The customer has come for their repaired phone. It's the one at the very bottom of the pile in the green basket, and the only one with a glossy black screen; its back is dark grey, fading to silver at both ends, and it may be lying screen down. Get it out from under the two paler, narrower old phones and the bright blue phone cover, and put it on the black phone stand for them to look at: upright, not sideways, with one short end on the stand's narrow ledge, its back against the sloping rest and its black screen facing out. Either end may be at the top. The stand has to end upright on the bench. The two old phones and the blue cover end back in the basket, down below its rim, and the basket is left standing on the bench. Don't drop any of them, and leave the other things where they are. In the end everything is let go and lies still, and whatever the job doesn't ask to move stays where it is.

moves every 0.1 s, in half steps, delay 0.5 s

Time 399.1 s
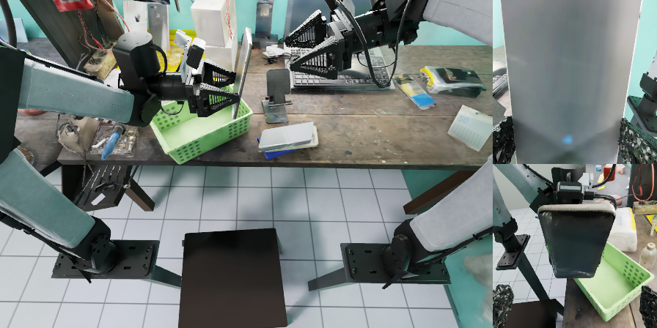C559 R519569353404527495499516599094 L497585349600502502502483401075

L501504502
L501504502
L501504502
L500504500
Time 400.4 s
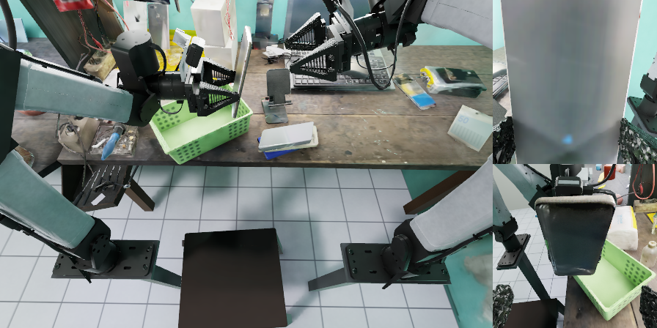C559 R519570353404527495499517599094 L497585349600502502502483402075

R446490506508506498500
R448494505508506498500
R450492499509504500500
R459494504507506501500
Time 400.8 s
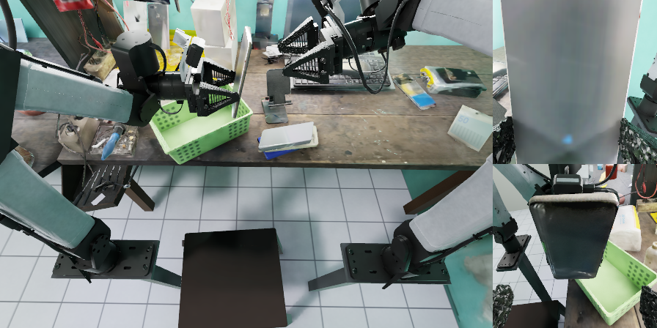C559 R513574352404527491497520598094 L497585349600503502502483402075

R467498506506508499500
R476496506506508499500
R478498505506506499500
R482500505504506498500
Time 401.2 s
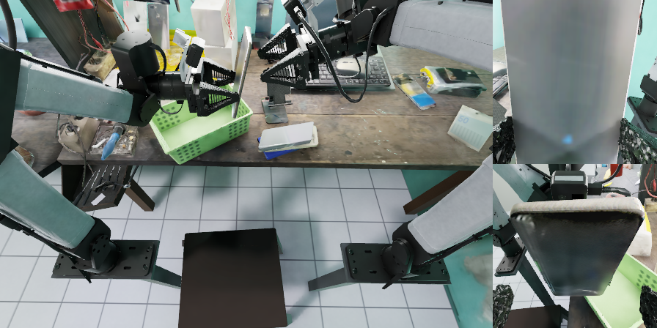C559 R504574351404527491496519598094 L497585349600503502502483402075

R480502504504504498500
R480504504504504498500
R478508505504504498500
R483508507504506498500
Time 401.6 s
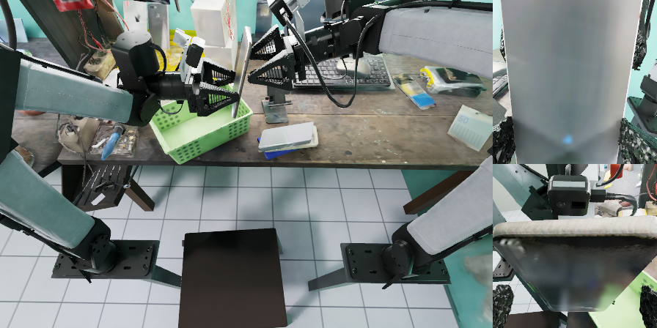C559 R500575351404527492497518598094 L497585349600503502502483402075

R488510507504506498500
R494508506503506496500
R495506507
R496506505
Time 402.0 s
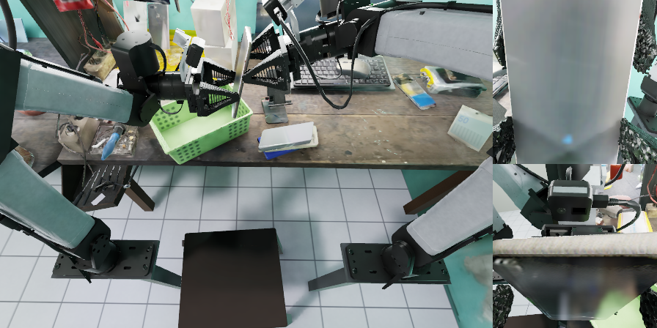C559 R497574351404527492497517598094 L497585349600503502502483402075

R496504505
R495504503
R497502504
hold
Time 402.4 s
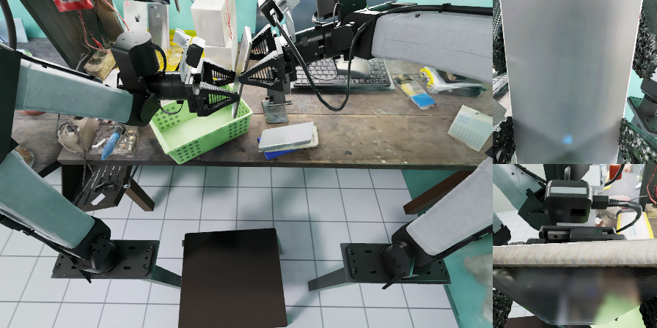C559 R497575351404527493498517599094 L497585349600503502502483402075

hold
R502502499500500500491
R502502499498498501491
R502500499498498501482
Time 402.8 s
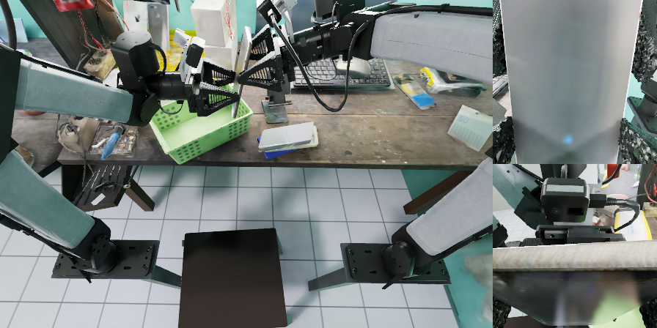C559 R496575352404528494499516599094 L497585349600503502502483402075

R500498500501498502482
R500498500501498502482
R500498500501500502482
R500498500501500502491
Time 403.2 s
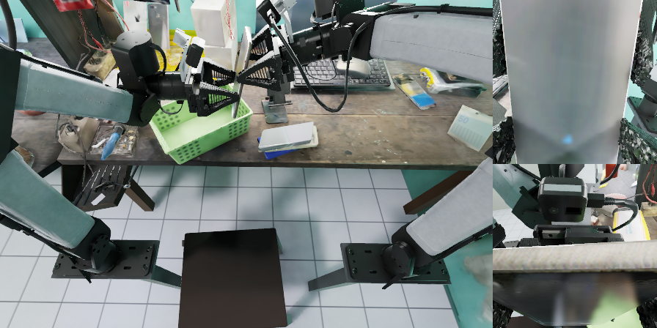C559 R496575352404529495500516599088 L497585349600503502502483402075

R500498500501500502491
R500498500501500502491
hold
hold
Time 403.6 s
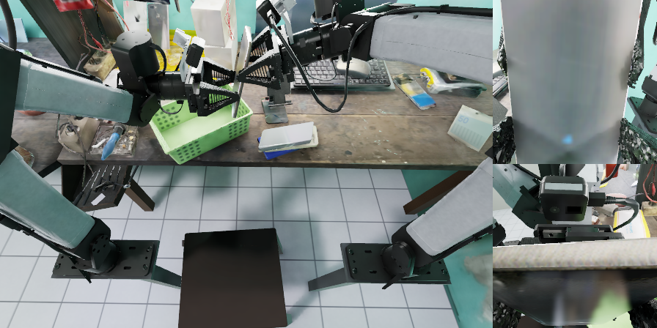C559 R496575352404529495500516599077 L497585350600503503503483402075

hold
hold
hold
hold
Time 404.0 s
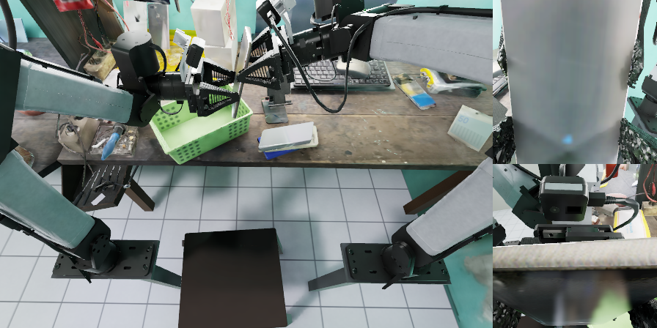C559 R496576352404529495500516599077 L497585350600503503503482402075

hold
hold
hold
hold
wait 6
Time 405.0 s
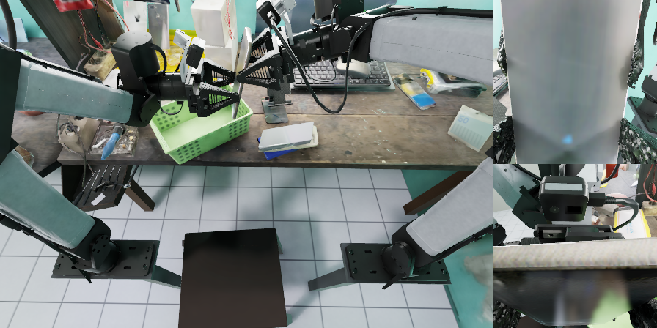C559 R496576352404528495500517599077 L497586350600503503503482402075

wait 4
L500498500502502499520
L500498500502502499520
L500500500500500500514
L501504502
L501506502
L501506502
L471500504
L443494508
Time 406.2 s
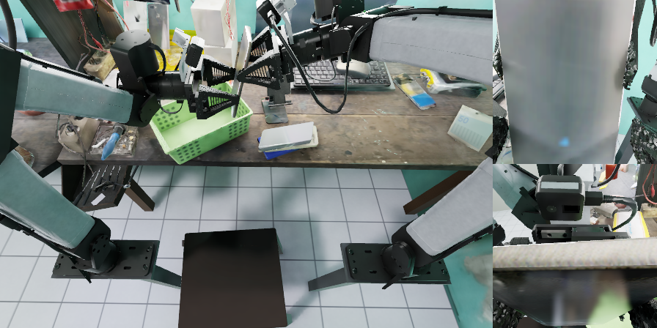C559 R496575352404528495500515599077 L497584349600502502502485401093

L427490507496498505500
R521502500494510492490 L420484524497490508500
R542504503491520487490 L427480534498484510500
R551504502487524484490 L437482540498482513500
R549500508488530481490 L437490547494478514500
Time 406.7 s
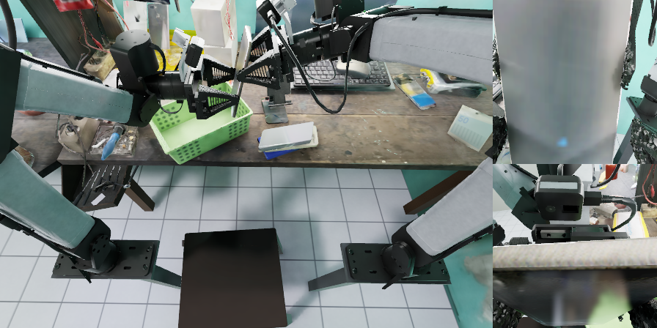C559 R496575352404528495500515599077 L495585350600502501502484401093

R539500518487532480490 L434494551492476515500
R528506519485532481490 L436498550492476515500
R526512527482536478490 L453502531493480513500
R524506537482542475490 L473508514491488509500
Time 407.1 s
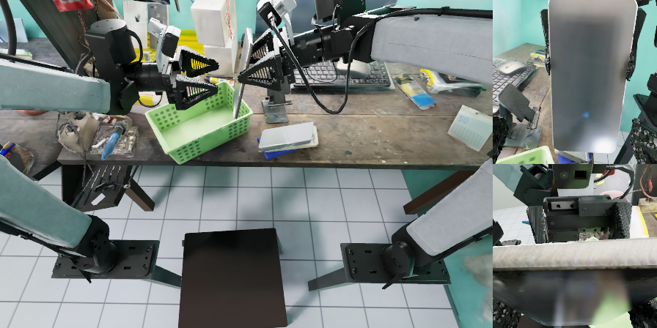C559 R498577352405531498504518598077 L484582355600505508509485402093

R524500542482546474490 L487510500492492506500
R523490549486550473490 L489504501496494505500
R522488550486550473490 L489498501497494504500
R519496549483550473490 L489496501
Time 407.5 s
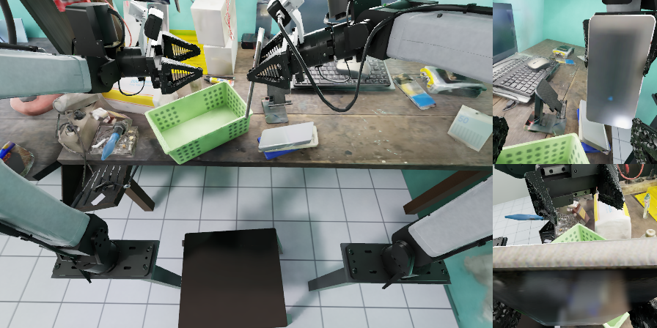C559 R503579355409541510521523595077 L475579364597511520521486403093

R520506551482550471490 L489492501
R522518554480552470490 L492490502
R526530554479552468490 L496492502
R528530553479552468490
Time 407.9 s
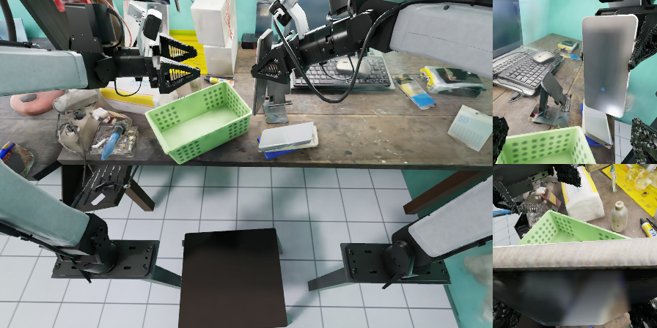C559 R507581361420554526545526586077 L474582364597514520522483404093

R530528552479552468490
R533524553481554469490
R534528552481554469490
R538532550480554467490
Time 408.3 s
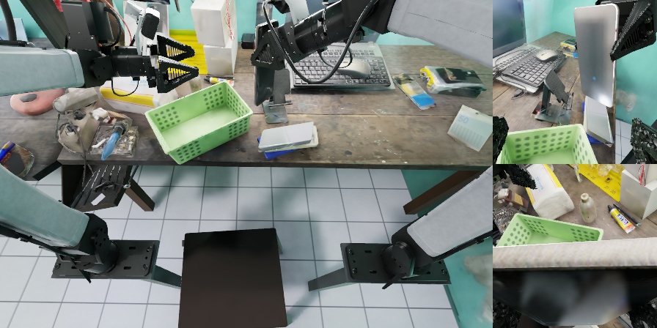C559 R509581368434566537565525572077 L473581365596515522525483405093

R539534547482550466490
R539532540484546470490
R538530530485540472490
R532522517489530479490
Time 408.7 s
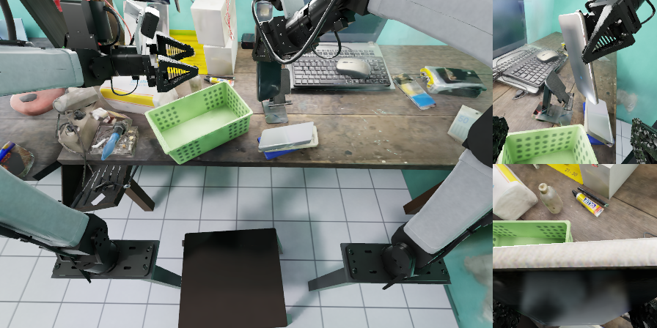C559 R512584375451576542581522555077 L473581365596515522525483405093

R528518515492524481490
R524516512492522481490
R522514516493522483490
R521518518493520483490
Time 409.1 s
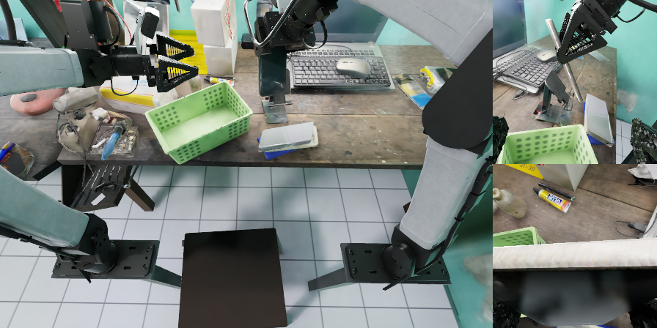C559 R515588383471585544593514533077 L473581365596515522525483405093

R523520513492520481490
R523520513492520481490
R522518511495518482490
R520514503496514484490
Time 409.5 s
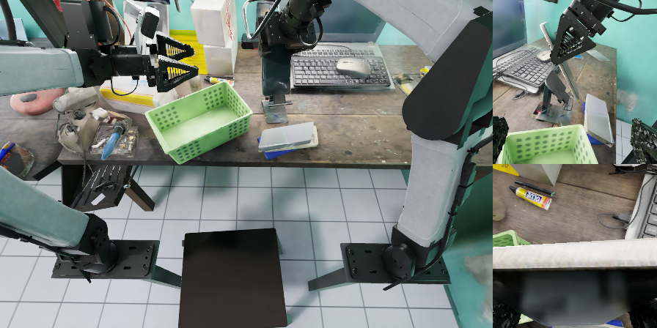C559 R517589385478588543596511525077 L473581365596515522525483405093

R520512499497510486490
R515508499498508488490
R513508502499506489490
R511506503499506489490
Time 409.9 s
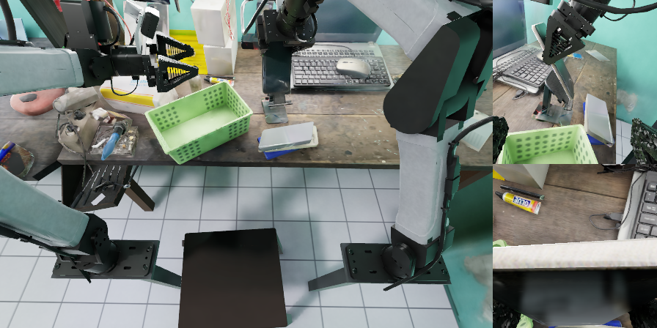C559 R518591388485589542598508518077 L473581365596515522525483405093

R510508502500504491490
R506508499499504494490
R505506497
R504506498
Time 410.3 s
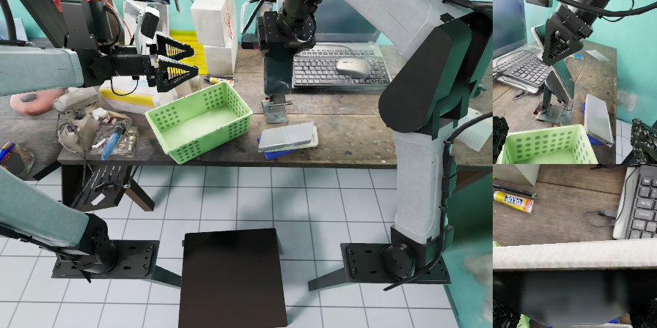C559 R519592387488590541599506516077 L473581365596515522525483405093

R502504499
R500504500
R500504500
R500504500
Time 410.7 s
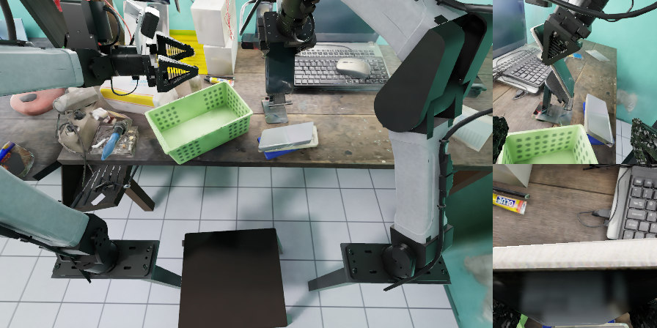C559 R520592388492591542599503513077 L473581365596515522525483405093

hold
R500504500
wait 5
R498516505497500499490
R497528511
R495538516495500498490
R494536519
R494524519500500500490
R496510518501500502490
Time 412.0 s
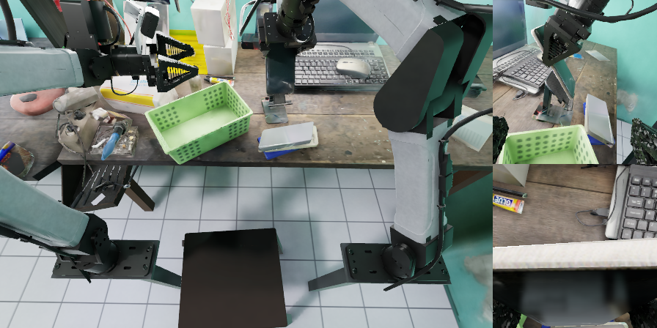C559 R521592388493591541599502513077 L473580365596515522525483405093

R495500516
R495500516504500503490
R494496514
R496500514
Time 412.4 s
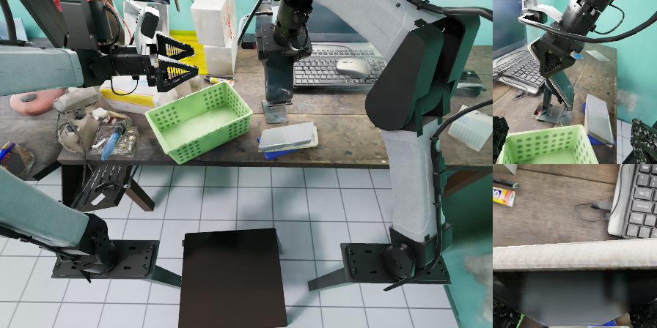C559 R520600388495593537599500513077 L473580365596515522525483405093

R494504510503500501490
R496506509
R496506509
R496506509
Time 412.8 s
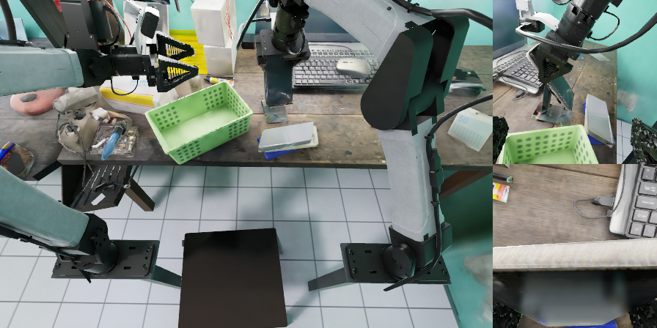C559 R520603389496594535599499513077 L473580365596515522525483405093

R496506509
R496506509
R496506509
R496506509
R496506509
R496506509
R497504506
R497504506
R497504506
R496504505501500502518 L520510491499502512500
R497504504501500502518 L542518485499504523500
R503484480498500501513 L563526478497504538500
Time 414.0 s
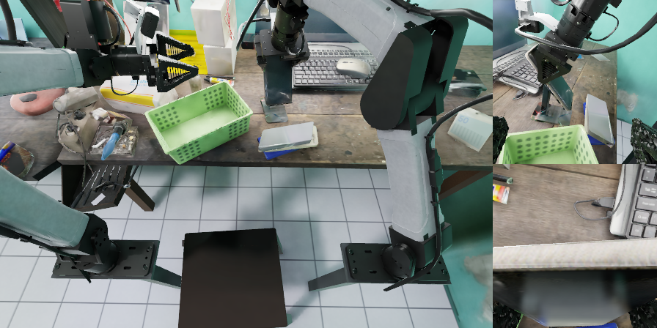C559 R520603389496593535599499513077 L473580365596515522525483405093

R511460449 L578530472498506548500
R511454449 L551530477498502539500
R512420437 L537536480497500538500
R517386430 L531540481496498539500
R525370414 L541534483497500542500
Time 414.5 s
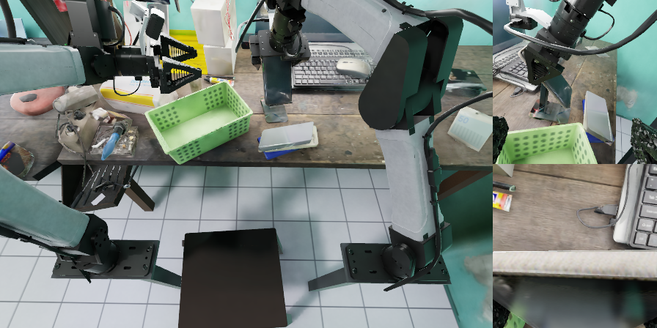C559 R519605391495593537599500513094 L478582363596521520523484404093

R528392424 L535524484499502532500
R547408423499498498500 L531534486495500534500
R565422422 L531548486493498538500
R579418418497496495500 L545548483493502542500
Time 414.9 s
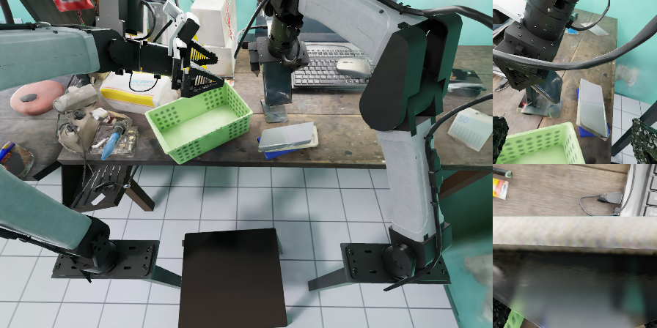C559 R518604387495593535599500513094 L487585360591537517523488404093

R589414428502492499500 L551546480495504541500
R603422434504490500500 L545546483496502543500
R611436441504490500500 L540548481495500546500
R575446458504490503500 L522542486495500537500
